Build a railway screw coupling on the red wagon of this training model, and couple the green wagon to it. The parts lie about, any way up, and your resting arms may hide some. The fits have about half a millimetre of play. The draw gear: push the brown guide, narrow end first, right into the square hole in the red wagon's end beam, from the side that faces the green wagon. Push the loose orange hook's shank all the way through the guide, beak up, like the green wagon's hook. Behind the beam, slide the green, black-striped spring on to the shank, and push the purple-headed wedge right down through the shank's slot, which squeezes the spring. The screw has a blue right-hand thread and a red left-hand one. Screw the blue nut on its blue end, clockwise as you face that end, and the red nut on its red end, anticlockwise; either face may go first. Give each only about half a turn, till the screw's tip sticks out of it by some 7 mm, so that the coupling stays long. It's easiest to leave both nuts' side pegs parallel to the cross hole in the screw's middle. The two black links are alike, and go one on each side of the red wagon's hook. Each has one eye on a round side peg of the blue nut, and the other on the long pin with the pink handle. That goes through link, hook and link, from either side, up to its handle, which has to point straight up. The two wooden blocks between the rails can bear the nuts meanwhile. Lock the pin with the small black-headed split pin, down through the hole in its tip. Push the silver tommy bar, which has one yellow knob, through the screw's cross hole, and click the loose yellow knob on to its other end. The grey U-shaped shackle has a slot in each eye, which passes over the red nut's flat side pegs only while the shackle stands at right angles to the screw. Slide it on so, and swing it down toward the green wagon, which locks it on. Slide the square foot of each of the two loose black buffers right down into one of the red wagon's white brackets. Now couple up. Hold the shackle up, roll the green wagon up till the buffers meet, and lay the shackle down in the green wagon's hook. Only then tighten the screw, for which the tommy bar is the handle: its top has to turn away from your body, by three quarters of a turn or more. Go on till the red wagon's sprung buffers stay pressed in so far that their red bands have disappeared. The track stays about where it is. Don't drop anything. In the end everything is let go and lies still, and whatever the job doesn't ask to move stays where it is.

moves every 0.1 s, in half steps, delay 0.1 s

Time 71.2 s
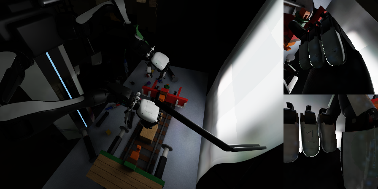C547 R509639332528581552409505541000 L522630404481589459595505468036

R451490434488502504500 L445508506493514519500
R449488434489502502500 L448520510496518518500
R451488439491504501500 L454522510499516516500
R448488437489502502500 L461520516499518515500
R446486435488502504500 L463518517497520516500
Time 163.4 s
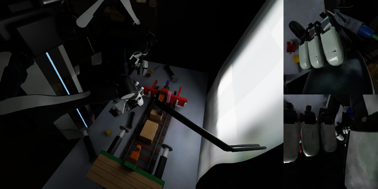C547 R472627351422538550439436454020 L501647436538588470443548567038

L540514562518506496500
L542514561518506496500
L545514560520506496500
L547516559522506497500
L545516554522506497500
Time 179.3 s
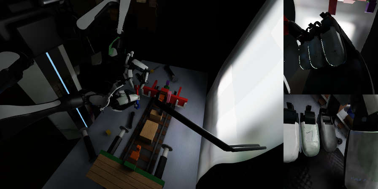C547 R494627358598507480497411454020 L496619371493515401600497492022

L499504497502512477490
L501504496501508485490
L501504496501504492490
L501506496
L500506494
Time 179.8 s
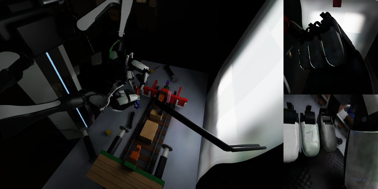C547 R494627358598507480497411454020 L496620370488517402598485486022

L501504496
hold
hold
hold
R499500502499502496490 L501504496
R499500504501504492490 L501506490498498499490
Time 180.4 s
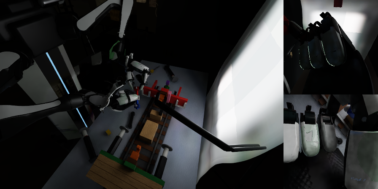C547 R494627358598505479495411455020 L496620370488517402598484485022

R497500508501502492490 L501506492498490512490
R497502509501502492490 L498504495500484525490
R497500509501502490490 L498502499500484532490
R496498511500502487490 L496500499497484533490
R496498511500502487490 L497502501500482532490
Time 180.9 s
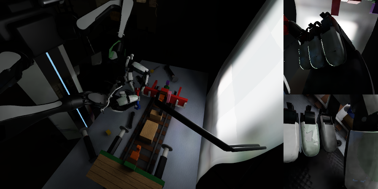C547 R495627357596498474486412455020 L497621368497514401600503498022

R496500511499502489490 L497502501502482532490
R497500509499502489490 L498502499499484534490
R499498508500502487490 L498500499497482533490
R499498508499504485490 L500500500499482534490
R499498510499504485490 L500500500499482534490
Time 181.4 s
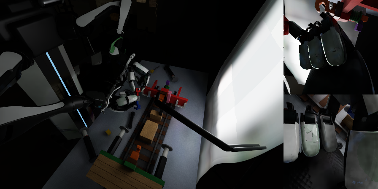C547 R494628357595491470477414455020 L497621368508514401595528512022

R499498508499504485490 L500500500497482533490
R500498506499506485490 L501500498498482531490
R500498506497506484490 L501500498500482532490
R499498508498506482490 L501500498500482532490
R500498506500508483490 L501500496498482531490
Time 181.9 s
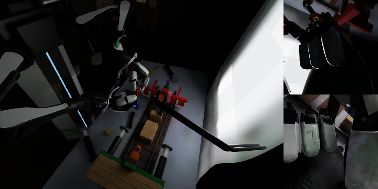C547 R494628358591481464465417457020 L497622369519518403581553526022

R500498506500508483490 L499500496498482531490
R499498508500508483490 L501500496498482531490
R500496506500508483490 L501500498498482531490
R500496506502508482490 L501500498500482532490
R500496506500508481490 L499498496499482534490
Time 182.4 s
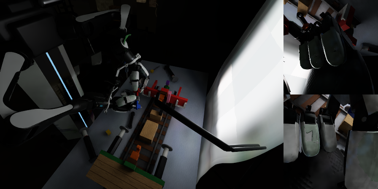C547 R494628358586470458453422459020 L497622369528524407558573536022

R500494506498506480490 L501500496498482531490
R500494506500508481490 L501500496498482531490
R500496506502508482490 L501500496500482532490
R500496506502508482490 L501500498500482532490
R500496506500508481490 L499500497498482531490
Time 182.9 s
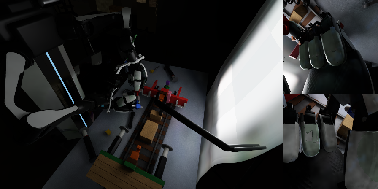C547 R494629358578460452441428463020 L497623369535533412528586543022

R498496506502508482490 L499500496497482533490
R498496506502508482490 L499500496499482534490
R498494506502508482490 L501500498500482532490
R498494506502508482490 L501500498500482532490
R498496506502508482490 L501502498500482532490
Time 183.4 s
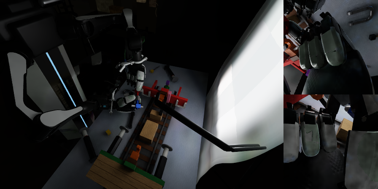C547 R495629358568450447429437469020 L497623369539544419493589544022

R498496506502508482490 L499502497500482532490
R499496504502508482490 L499502497500482532490
R496496505502508482490 L497502497497482533490
R496496505502508482490 L499502497497482533490
R496496505503504486490 L499502497500490519490
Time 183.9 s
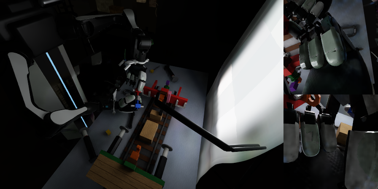C547 R495628358557442442419447474020 L497623369538553424462584539022

R496496505503502492490 L499500497500498506490
R497494503 L497500497
R497494503 L497500497
R497494503 L495498496
R497494503 L495498496
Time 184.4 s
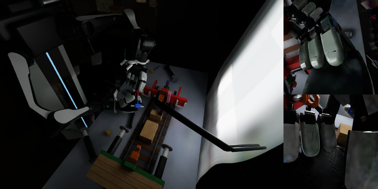C547 R495629359555441441418448475020 L497624369537554425459582539022

R497494503 L497498497
R497494503
R499496502
R499496502
R499496502
R499496502
R499496502
R499496502
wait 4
L500500500500498500519
L500500500500498500519
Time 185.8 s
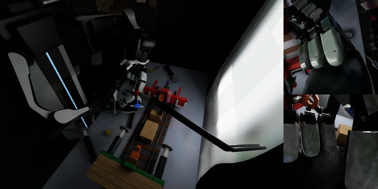C547 R495629358555441441418449475020 L497623369537554425459582539022

L500500500500500500514
R502510494 L501502503502500501510
R502514488 L501502503502500501507
R501510492 L501500503500500500506
R500506494 L501500503500500500505
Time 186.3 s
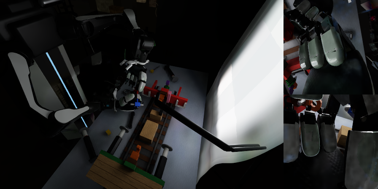C547 R494628360555440442418450474020 L497623368537554424459582539031

R499504496 L501500503500500500505
hold
hold
L501494511
L500488523
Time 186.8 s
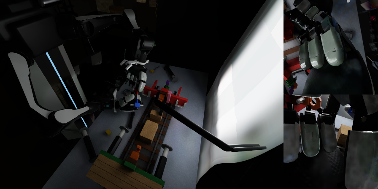C547 R494628360555440441418450474020 L497623368536554424459582539032

L502486526
L501490522
L501490515
L501492515
L501492515
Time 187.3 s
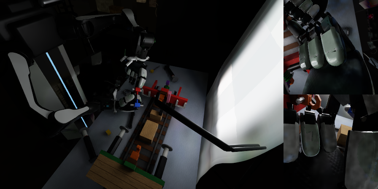C547 R494628360555440441418450474020 L497621373537554424459582539032

L501492515
L501494511
L501498504
hold
hold
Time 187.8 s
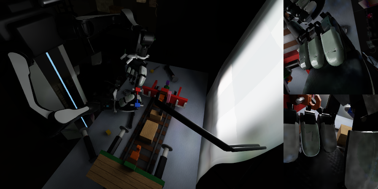C547 R494628360555440441418450474020 L497620375537554424458582539032

hold
L509498516505502485500
L518496534509502469500
L518494540509506463500
L513494541510508465500
L513494541512510466500
L513496541512512466500
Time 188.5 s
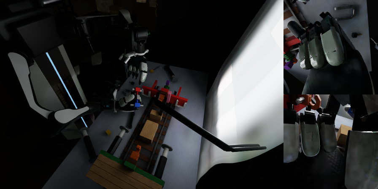C547 R494628360555440441418450474020 L502619384547548426486587548032

R500476517494488498490 L511496536510510472500
R498452535491478495490 L510496531510510476500
R498442537492476493490 L509496524509508480500
R495438540493474491490 L510496525510510478500
R491440544490474492490 L510498527512514477500
